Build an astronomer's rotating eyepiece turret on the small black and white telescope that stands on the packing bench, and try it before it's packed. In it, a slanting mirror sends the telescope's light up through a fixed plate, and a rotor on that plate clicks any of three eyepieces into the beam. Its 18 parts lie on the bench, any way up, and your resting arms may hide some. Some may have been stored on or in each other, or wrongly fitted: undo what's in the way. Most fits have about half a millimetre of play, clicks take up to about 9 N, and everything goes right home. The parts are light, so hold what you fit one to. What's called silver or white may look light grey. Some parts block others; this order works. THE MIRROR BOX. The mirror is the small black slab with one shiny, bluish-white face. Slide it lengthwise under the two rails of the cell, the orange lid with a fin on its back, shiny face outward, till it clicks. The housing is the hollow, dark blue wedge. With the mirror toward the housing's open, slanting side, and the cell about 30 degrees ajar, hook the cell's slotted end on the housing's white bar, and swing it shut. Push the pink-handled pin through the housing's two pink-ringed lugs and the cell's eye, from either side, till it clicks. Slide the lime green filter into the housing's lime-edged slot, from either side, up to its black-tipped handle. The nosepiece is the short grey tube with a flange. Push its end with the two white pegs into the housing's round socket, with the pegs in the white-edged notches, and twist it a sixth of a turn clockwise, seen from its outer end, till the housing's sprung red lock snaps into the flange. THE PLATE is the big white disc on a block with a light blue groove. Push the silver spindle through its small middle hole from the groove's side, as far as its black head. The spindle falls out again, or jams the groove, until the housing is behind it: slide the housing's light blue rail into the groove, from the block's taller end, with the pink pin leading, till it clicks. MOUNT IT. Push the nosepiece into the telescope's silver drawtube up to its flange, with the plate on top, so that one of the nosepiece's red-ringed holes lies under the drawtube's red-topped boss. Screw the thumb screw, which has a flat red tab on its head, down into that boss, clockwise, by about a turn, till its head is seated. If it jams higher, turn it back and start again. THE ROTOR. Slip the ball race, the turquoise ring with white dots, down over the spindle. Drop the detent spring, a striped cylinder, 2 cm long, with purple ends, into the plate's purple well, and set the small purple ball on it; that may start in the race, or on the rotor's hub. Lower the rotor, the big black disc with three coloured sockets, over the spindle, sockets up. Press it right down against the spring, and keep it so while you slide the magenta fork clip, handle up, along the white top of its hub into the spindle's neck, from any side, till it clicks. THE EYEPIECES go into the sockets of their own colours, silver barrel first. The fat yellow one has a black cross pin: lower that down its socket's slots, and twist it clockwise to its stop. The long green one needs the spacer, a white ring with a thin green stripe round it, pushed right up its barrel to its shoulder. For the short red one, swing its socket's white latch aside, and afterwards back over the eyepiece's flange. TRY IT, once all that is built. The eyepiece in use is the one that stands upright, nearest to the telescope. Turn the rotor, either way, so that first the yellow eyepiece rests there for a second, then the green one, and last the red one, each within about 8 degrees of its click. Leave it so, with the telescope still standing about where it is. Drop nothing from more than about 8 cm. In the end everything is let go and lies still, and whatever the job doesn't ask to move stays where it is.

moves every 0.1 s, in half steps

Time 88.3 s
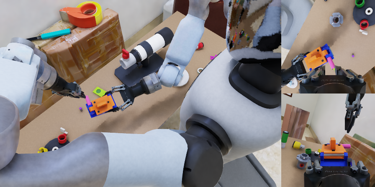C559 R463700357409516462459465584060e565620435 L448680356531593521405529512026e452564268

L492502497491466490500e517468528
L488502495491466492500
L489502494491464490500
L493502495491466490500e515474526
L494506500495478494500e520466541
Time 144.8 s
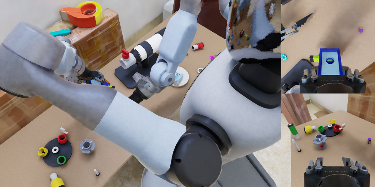C559 R470721347429553455460522589052e554611431 L455711392524593527403522508060e452575313

R497512481502494509500e504538502
R488510481502494514500
R489512470500492516500
R490516474503492516500
R495516483504496510500e502536496
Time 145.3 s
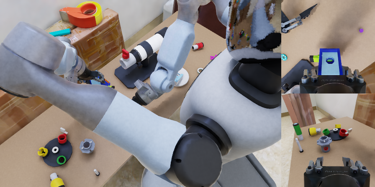C559 R467724342425545452453514587052e553620429 L455711392524593527403522508060e452575313

R497514481502496509500e506538498
R491510478502494511500
R490510477503494513500
R491512478502494511500
R496514480501494510500e505538493
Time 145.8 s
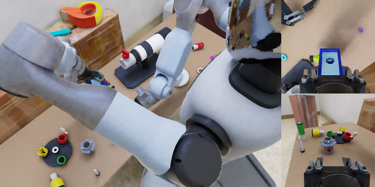C559 R465725337423538450448506585052e552628427 L455711392524593527403522508060e452575313

R497512487501496507500e511532498
R494508490
R491506490501498504500
R491506487
R494508487500498503500
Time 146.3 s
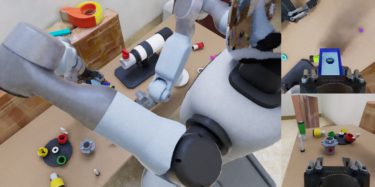C559 R463727336422536449447503584052e553633426 L455711392524593527403522508060e452575313

R494504487
R494504487500496503500e503516497
R494502487e503516497
R495506491
R495504491501498501500
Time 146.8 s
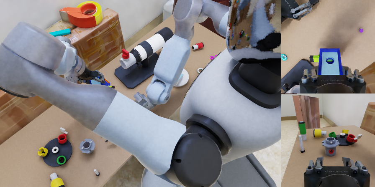C559 R461728334422534448445502584052e553636425 L455711392524593527403522508060e452575313

R495504488
R495504488500498503500
R497504487
R495506488500498503500
R495504488
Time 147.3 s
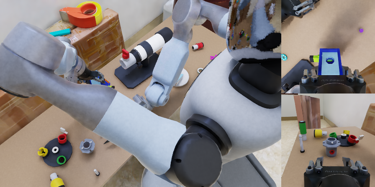C559 R459729332421533448445500583052e551638424 L455711392524593527403522508060e452575313

R495504488500498503500
R496500490
R499500493
R500500494
R500500494
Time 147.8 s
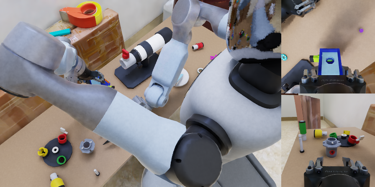C559 R459729331421532448445499583052e551638423 L455711392524593527403522508060e452575313

R502500493
R502500496
hold
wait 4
R488504492500498500500
R475508487
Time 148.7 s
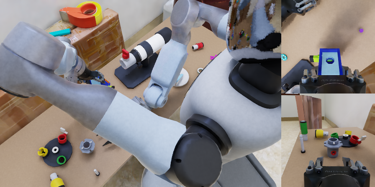C559 R457730330422532446443500582052e550639422 L455711392524593527403522508060e452575313

R466510482
R464514481
R478508487
R481508490
R478508487
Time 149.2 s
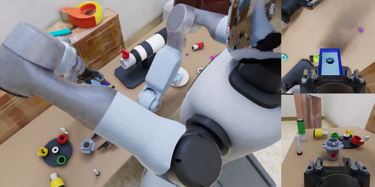C559 R451733326422532446443500582052e546642417 L455711392524593527403522508060e452575313

R477506483
R485504492e502514493
R489504496e500510494
R489504496
R488504495
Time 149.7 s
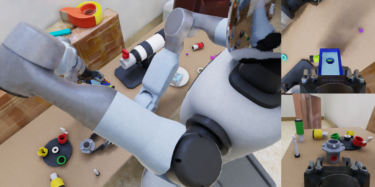C559 R447733323422532447443500582052e544644415 L455711392524593527403522508060e452575313

R492504494
R493506495
R492504494
R492504494
R495504497
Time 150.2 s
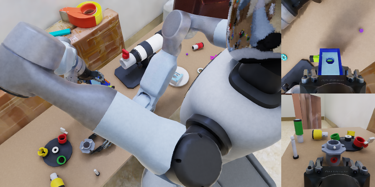C559 R445734322422532447443500582052e542644412 L455711392524593527403522508060e452575313

R499504499500498500460
R501502499500498500460
R500502500500500500460
R500502500500500500461
R500502500500500500461
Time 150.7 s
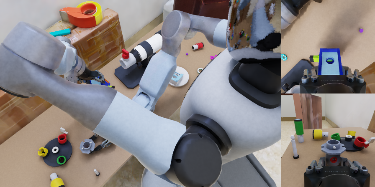C559 R445734322422532446443500582040e542644412 L455711392524593527403522508060e452574312

R501502501500500500461
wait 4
R500496500 L501492492504502499490
R500490500 L498486483509502498490
R500484500 L494482476509500498490
R499480501 L495482473510500496490
R497478500e511498512 L497480476511502498490
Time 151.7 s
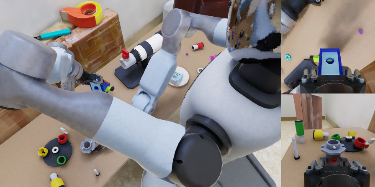C559 R446733322422533446443500582040e542643413 L455707388526591533404523512060e451572304

R496476501e512498513 L495482473510500496490
R496476498 L499480474510500496490
R499482496 L497488484506500498490
R507460526502510496490 L497468460519502494490
R518436554506520489490 L493446434533504489490
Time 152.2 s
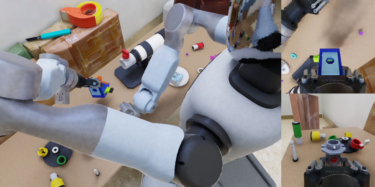C559 R447729327421536451448500585040e544640417 L455700381531584545405525518060e449571291

R519440542503516492490 L490458434526500490490
R516462515499508496490 L499474463514500495490
R515484516500508494490 L503478479510502496490
R507484523503508495490 L496480477510500496490
R506480522502508496490 L494482476510500496490
